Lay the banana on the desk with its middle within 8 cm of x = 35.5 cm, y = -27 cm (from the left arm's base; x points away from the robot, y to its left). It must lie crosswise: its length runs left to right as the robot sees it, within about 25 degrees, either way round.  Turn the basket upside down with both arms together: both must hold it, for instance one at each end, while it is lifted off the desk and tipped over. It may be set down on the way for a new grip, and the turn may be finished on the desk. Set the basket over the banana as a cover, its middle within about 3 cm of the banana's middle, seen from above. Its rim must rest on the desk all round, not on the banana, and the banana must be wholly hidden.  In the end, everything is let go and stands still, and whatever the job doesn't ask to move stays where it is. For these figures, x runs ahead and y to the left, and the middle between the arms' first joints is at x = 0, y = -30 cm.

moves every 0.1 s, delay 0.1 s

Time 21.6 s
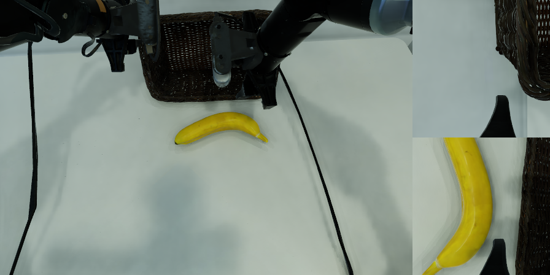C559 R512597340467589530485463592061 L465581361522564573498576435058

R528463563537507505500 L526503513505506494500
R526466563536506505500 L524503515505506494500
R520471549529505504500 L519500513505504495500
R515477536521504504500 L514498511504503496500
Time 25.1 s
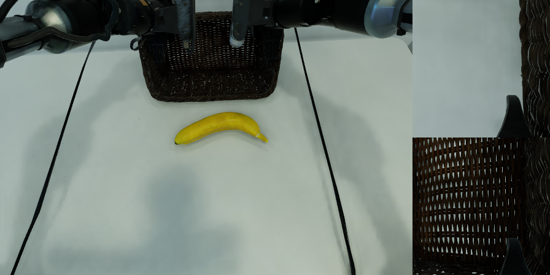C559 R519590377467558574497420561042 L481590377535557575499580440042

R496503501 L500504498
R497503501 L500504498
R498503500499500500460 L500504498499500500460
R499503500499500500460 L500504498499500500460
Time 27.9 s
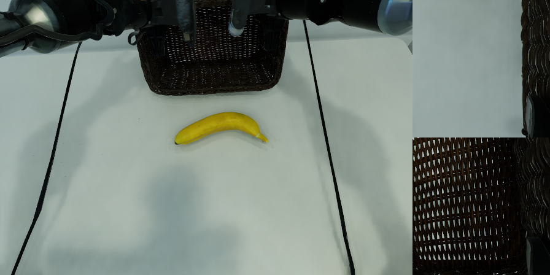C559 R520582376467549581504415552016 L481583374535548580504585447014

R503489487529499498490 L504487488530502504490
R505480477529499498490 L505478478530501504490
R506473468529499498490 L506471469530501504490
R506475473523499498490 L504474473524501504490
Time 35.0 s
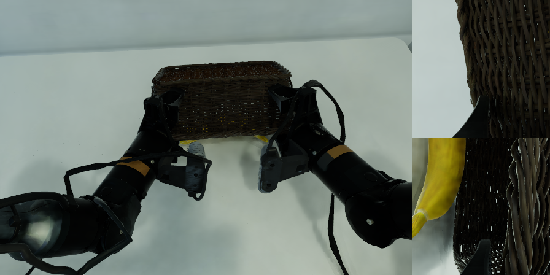C559 R525597320464532587485405529080 L484596319535526590487596477080

R501491494496506514500 L500495491498495487500
R500496494495506514500 L499500491497495487500
R500501493493506514500 L498507491496495488500
R500503495494507514500 L497513490495495490500
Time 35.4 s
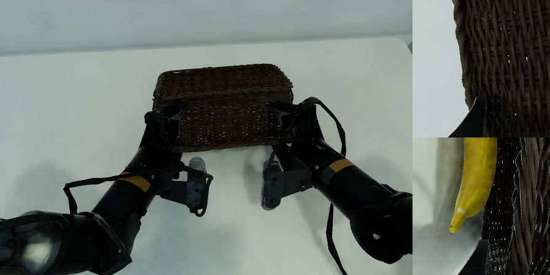C559 R526603314464541584484409538081 L485599314536530589489595472083

R500507495493507513500 L495519490493494491500
R500508496495507513500 L494521491493494491500
R499506497496507513500 L497514493496494489500
R498503500499507514500 L501505497498494487500
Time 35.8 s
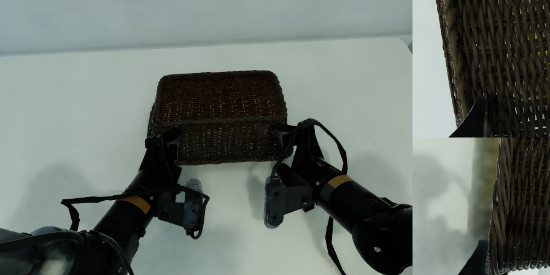C559 R528613308466553578483416551081 L482611307533542584487591460083

R496498504502507514500 L503501500499494487500
R494493508505507514500 L504494505501495487500
R491488511506506514500 L505488508502495488500
R489483514507505515500 L506483510504495488500
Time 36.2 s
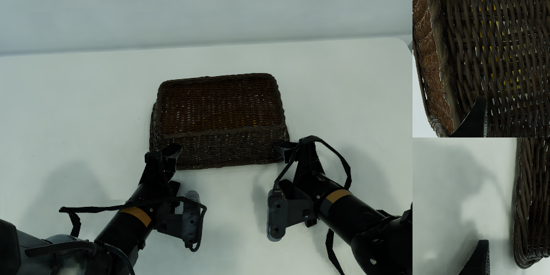C559 R530620304468558575484418556081 L481618303532548582489588453083

R491483513505505514500 L507482511505496489500
R491483512505505513500 L507482511505496489500
R491483512504505513500 L507481511505496488500
R492483512504505513500 L507482511505496489500
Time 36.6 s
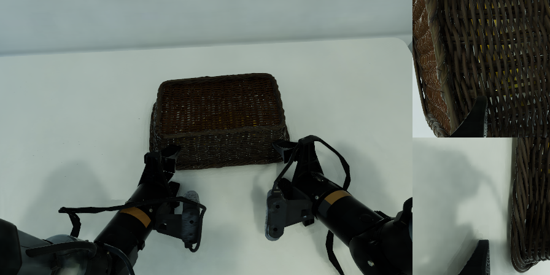C559 R530619304468556576486417554081 L481618303532548582489587453083

R492483512504505513500 L507482510505496490500
R492484511504504511500 L506485509504497492500
R493485510504504509500 L504489506503498495500
R495488509504503507500 L501493503502499497500
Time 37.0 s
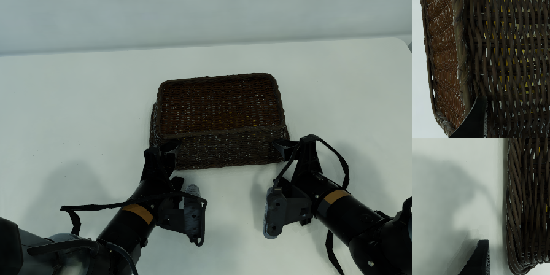C559 R529619305466554577490417555081 L482616305533544584496589455083

R496491506503502505500 L500496502
R498495504502501503500
R500498502
hold
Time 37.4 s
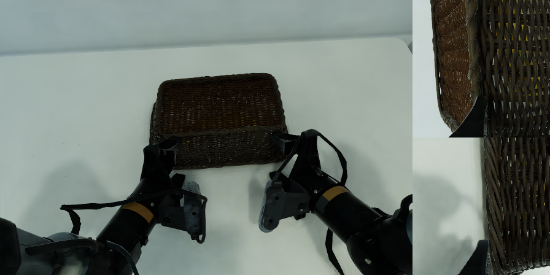C559 R527616307465550579497415552081 L483614306533542585499590456083

hold
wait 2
R500500497 L500496497500500500495
R501500495 L500492494500500500495
R503499490 L502485492496500496485
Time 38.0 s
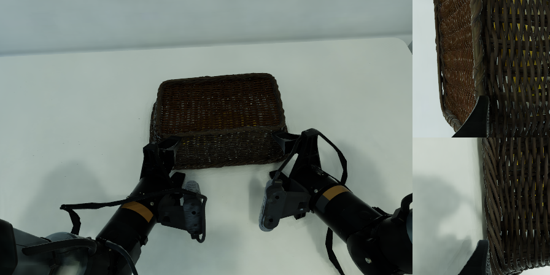C559 R528616307465549580497414552081 L483612306534540585500590457079

R505499486 L503482489492500492487
R508498482 L507484494483500481482
R510496482 L511487499477499473488
R513493483496503503500 L516488505471499469479
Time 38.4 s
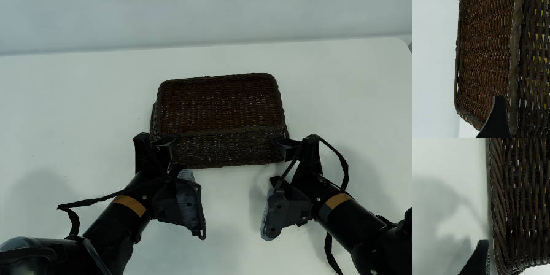C559 R527615304464549579496414551081 L484605305537541584511587453060

R514491484492504507500 L522485507469500468484
R516491484488506510500 L527481510465499473471
R517492484485506512500 L529479512462498479478
R519491485484507513500 L530490520461496492480
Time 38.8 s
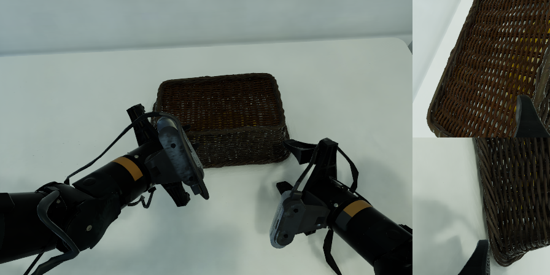C559 R530611300462550578504417555081 L489599309551549571541558430028

R514496488488505509500 L518500513473497500490
R508501490493502504500 L506509505485499504500
R505505493496500500500 L499514497492500504500
R504504495 L499513496495501503500
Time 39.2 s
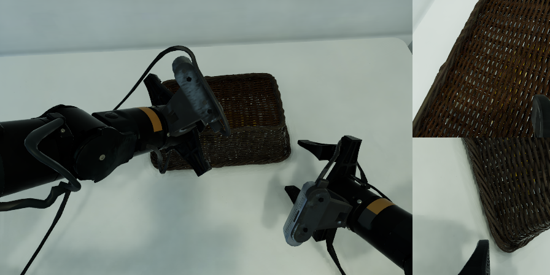C559 R534607297461554574518425564081 L497594314553564556549531418006

R504504495 L500509497497501503500
R503504495 L501508497497501502500
R503504496 L501506498
R502502498 L500504499
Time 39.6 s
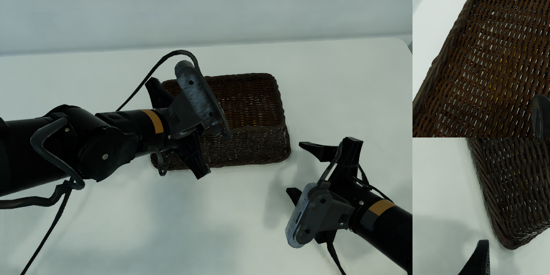C559 R534608296461555574518426565081 L497596314552566554548529417006

R501501499
hold
hold
hold
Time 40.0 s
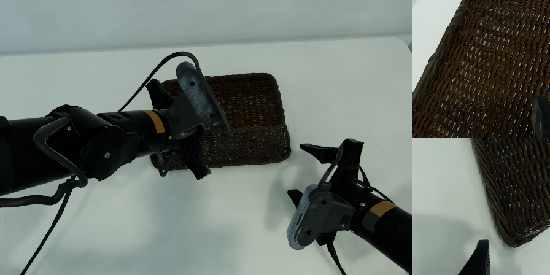C559 R534608296461556573517426565081 L497597313552567553547529417006

R501498500 L504502504496501503494
R503496499500500501500 L507504508492501505494
R508492498499500503500 L514511516482502511500
R512489498498500504500 L519517522473503517500
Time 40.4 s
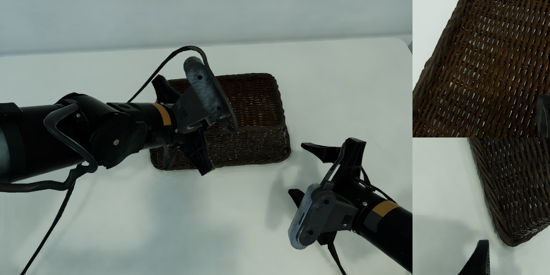C559 R535608296461556573518426565081 L498597315551570550546527416000

R514487497497500505500 L514521517478502514500
R514487496497500505500 L505523508488501508500
R515487495497499505500 L499519497496500504500
R515487495497499505500 L500512493
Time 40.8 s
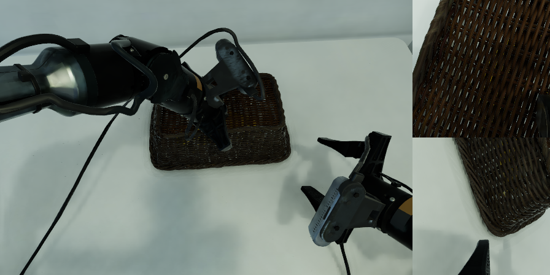C559 R540602296458554573524429566081 L504603321541586531542513410000

R515487495497499505500 L501508489
R514487495497499504500 L502508484
R510489497498499504500 L501508483
R505489499499499503500 L500508483
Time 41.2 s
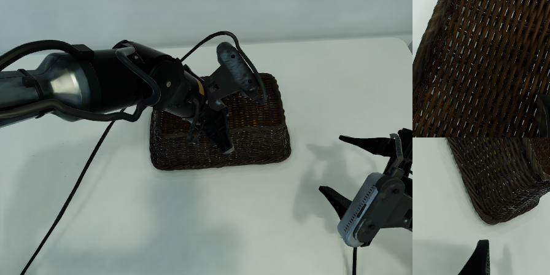C559 R546599294456554571528433568081 L505603320541585533543514411000

R499489502501498503500 L499508486498501502500
R497490504 L498508488498501502500
R497492504 L498508490498501502500
R497492505 L497508490498502502500
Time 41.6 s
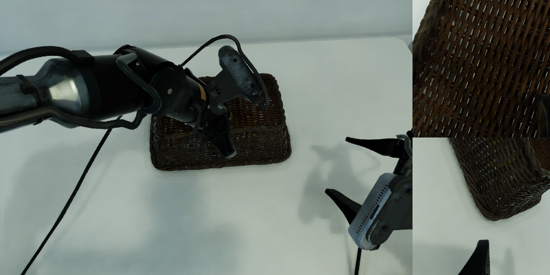C559 R547598293455555570528434570081 L505603319541585533543514411000

R498492505 L497508490498502502500
R498492505 L497508490498502502500
R498494504 L498508491498501502500
R499497502 L498508493498501502500
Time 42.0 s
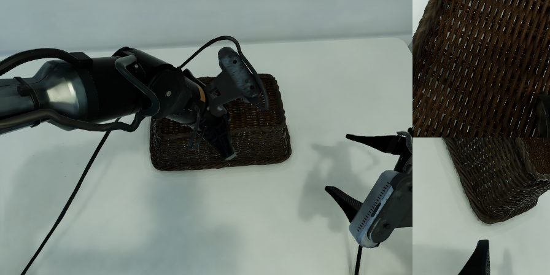C559 R547597293454554571528434569081 L505603318541585533543514411000

L498507494498500502500
L498507495498500502500
L498507495498500502500
L498507496
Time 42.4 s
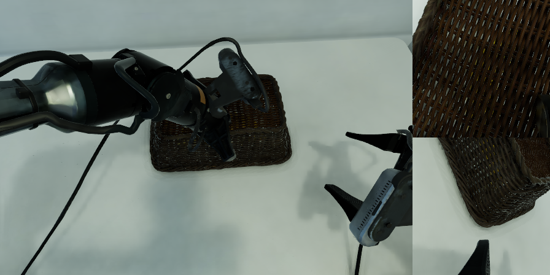C559 R547596294453553571529433569081 L505603317541585533542515411000

L498506497
L498506496
L499506495
L499505492
L499505489
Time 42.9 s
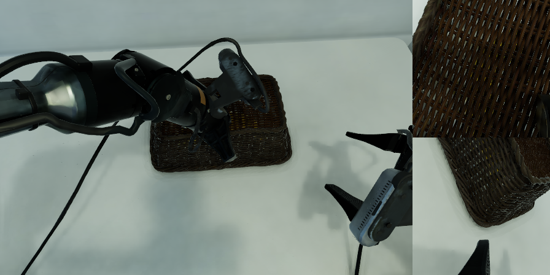C559 R547596294453553571528433569081 L505603317542585534543515411000

L499505489
L499505491
L498505495
L498505496
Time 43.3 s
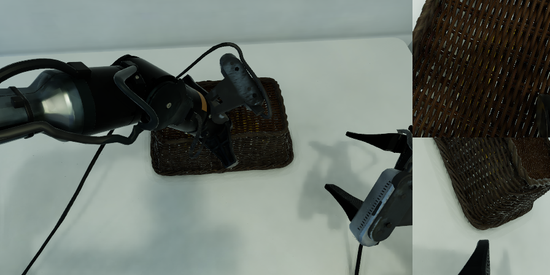C559 R547596294453553571528433568081 L506603315541585533542514411000

L498505497
L498505497
L498505497
L498505497
L498505497
L498505497
L498498498
L498491499
L489478495499500501514
L481465493500499500509
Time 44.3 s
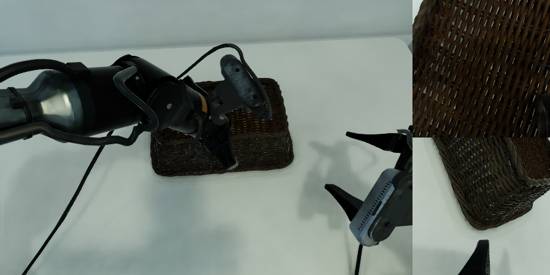C559 R547596294453553571528433568081 L505603313540586532542514410002

L468460489504496498520
L459460488507494495514
L452462488509492493524
L451463488509492493517
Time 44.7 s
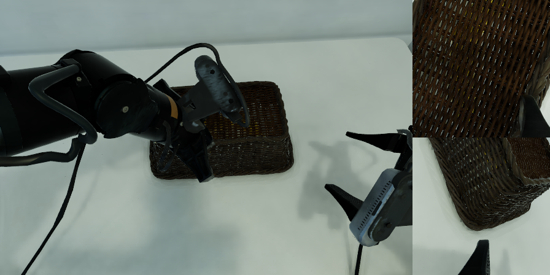C559 R547596294453553571528433568081 L494596305538587531544512411028

L454462489510493493523
L456463490510493493515
L466469493509494494512
L475474496507495494506
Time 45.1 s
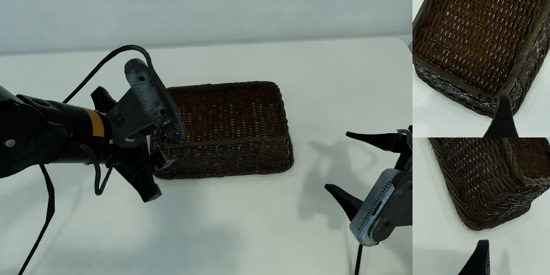C559 R547596294453553571528433568081 L478589298539584538550516415055

L488479502506497495500
L495482506505498496500
L499484508505498497500
L500485509505498497500
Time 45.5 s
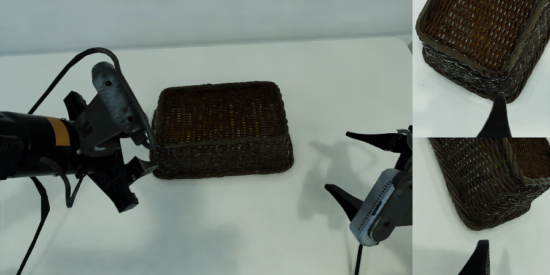C559 R547596294453553571528433568081 L473587296540583540552516416059

L501485509505498497500
L500485509505498497500
L501486508504499497500
L501488508504499497500
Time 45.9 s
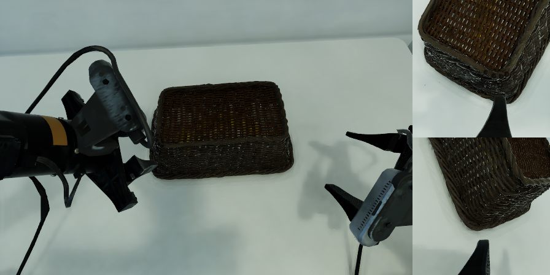C559 R547596294453553571528433568081 L473585296540582542553516417059

L501492506503500498500
L502496503
L502497501
L502498501
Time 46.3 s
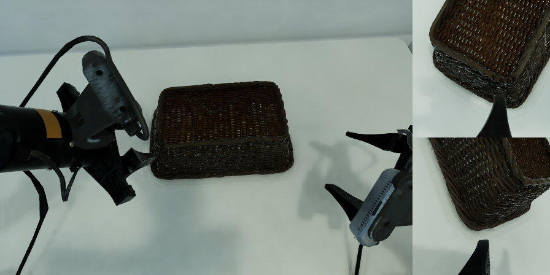C559 R547596294453553571528433568081 L473583298541580544554518417059

hold
hold
hold
hold
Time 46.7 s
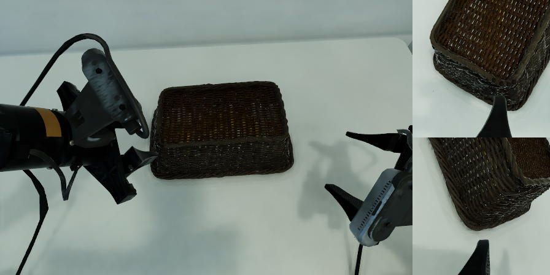C559 R547596294453553571528433568081 L473583298542580544554518418059

hold
hold
hold
hold
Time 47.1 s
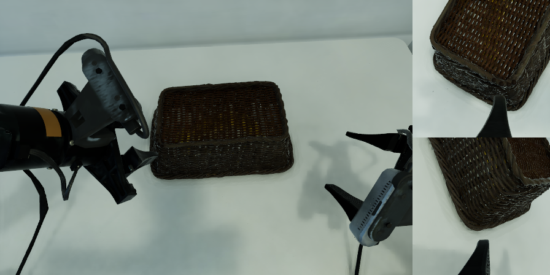C559 R547596294453553571528433568081 L473583298542580544554518418059

hold
hold
hold
hold
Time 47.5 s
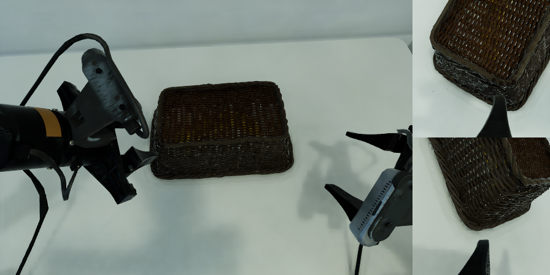C559 R547596294453553571528433568081 L473583298542580544554518418059

hold
hold
hold
